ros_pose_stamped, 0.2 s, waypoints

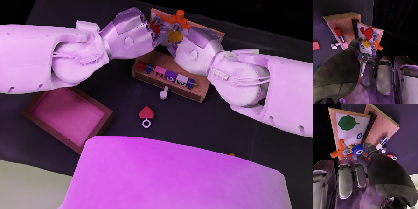R 507 8 172, 60 4 -80, -40 -85 -34, 38, tips -51 -72 200, -48 -119 199, -26 -77 97, -6 -78 92, 12 -86 82. L 521 113 197, 72 -13 -68, 38 -75 54, 47, tips -51 69 197, -49 128 197, -27 81 94, -5 83 90, 13 89 80. Camera 174 24 794, 27 6 -96, 21 -98 0
right_pose: {position: {x: 0.5066, y: 0.0083, z: 0.1715}, orientation: {x: -0.914, y: 0.251, z: -0.300, w: 0.106}}
right_gripper: {position: 0.0381}
right_thumb: {thumb_x: -0.0508, thumb_y: -0.0716, thumb_z: 0.1999}
right_index: {index_x: -0.0476, index_y: -0.1194, index_z: 0.1989}
right_middle: {middle_x: -0.0262, middle_y: -0.0770, middle_z: 0.0966}
right_ring: {ring_x: -0.0063, ring_y: -0.0785, ring_z: 0.0917}
right_little: {little_x: 0.0122, little_y: -0.0856, little_z: 0.0825}
left_pose: {position: {x: 0.5213, y: 0.1134, z: 0.1974}, orientation: {x: 0.868, y: 0.296, z: 0.347, w: 0.194}}
left_gripper: {position: 0.0470}
left_thumb: {thumb_x: -0.0512, thumb_y: 0.0687, thumb_z: 0.1968}
left_index: {index_x: -0.0491, index_y: 0.1276, index_z: 0.1972}
left_middle: {middle_x: -0.0270, middle_y: 0.0809, middle_z: 0.0945}
left_ring: {ring_x: -0.0053, ring_y: 0.0829, ring_z: 0.0902}
left_little: {little_x: 0.0126, little_y: 0.0890, little_z: 0.0796}

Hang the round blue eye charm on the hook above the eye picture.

right_pose: {position: {x: 0.5096, y: 0.0070, z: 0.1686}, orientation: {x: -0.914, y: 0.252, z: -0.299, w: 0.105}}
right_gripper: {position: 0.0000}
right_thumb: {thumb_x: -0.0509, thumb_y: -0.0715, thumb_z: 0.1999}
right_index: {index_x: -0.0474, index_y: -0.1191, index_z: 0.1988}
left_pose: {position: {x: 0.5214, y: 0.1133, z: 0.1977}, orientation: {x: 0.869, y: 0.296, z: 0.347, w: 0.194}}
left_gripper: {position: 0.0490}
left_thumb: {thumb_x: -0.0512, thumb_y: 0.0688, thumb_z: 0.1968}
left_index: {index_x: -0.0490, index_y: 0.1274, index_z: 0.1972}
left_middle: {middle_x: -0.0271, middle_y: 0.0809, middle_z: 0.0944}
